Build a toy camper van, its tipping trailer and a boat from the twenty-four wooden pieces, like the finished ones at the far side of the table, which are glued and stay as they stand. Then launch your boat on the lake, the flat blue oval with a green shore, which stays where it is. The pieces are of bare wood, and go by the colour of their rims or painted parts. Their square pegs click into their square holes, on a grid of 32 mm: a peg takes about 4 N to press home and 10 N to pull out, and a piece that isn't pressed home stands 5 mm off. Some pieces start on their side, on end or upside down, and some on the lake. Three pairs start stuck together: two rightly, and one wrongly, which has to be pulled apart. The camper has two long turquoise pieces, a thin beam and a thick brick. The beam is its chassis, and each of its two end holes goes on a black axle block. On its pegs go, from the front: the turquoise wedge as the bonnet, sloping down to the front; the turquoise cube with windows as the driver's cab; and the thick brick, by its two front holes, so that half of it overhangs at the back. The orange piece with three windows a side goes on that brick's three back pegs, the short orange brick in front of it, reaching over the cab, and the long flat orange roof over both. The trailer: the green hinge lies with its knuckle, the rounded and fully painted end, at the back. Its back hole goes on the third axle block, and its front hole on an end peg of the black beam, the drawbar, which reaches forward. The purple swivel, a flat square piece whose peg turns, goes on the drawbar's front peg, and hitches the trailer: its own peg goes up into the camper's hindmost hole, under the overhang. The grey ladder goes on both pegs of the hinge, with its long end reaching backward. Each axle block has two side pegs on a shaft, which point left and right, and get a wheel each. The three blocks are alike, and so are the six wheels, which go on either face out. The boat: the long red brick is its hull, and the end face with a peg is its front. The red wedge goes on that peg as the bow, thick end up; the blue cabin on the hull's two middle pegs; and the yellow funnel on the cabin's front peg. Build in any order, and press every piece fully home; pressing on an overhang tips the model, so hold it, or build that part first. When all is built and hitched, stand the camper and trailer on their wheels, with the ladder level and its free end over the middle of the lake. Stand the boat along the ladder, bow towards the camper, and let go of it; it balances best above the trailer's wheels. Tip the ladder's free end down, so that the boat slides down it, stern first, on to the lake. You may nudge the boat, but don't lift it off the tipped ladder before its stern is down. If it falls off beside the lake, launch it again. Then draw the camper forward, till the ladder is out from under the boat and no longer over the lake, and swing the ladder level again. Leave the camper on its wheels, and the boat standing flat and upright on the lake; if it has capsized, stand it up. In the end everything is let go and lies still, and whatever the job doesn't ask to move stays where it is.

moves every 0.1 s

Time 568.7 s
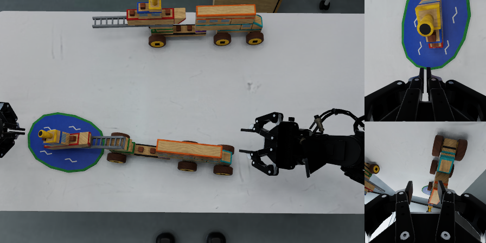C575 R536714291436573522491521403046e611623247 L399725299514597519510480597006e414616252

R487516483484500506500
R491511488490500504500
R491509493495500502500
R490511495496500502500
R491511496496499502500
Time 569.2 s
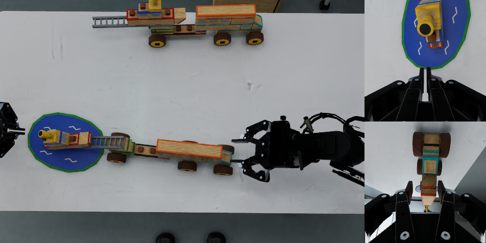C575 R531720286432572512490506401046e608627251 L399725299514597519510480597006e414616252

R493509497496500501500
R493506498497500501500
R494506497
R494506497498499501500
R494506498497500501500
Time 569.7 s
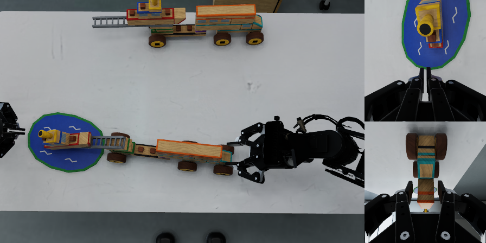C575 R529723285431572508490501401046e606630254 L399725299514597519510480597006e414616252

R494505498
R496503498
R498501499
hold
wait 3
R491507501
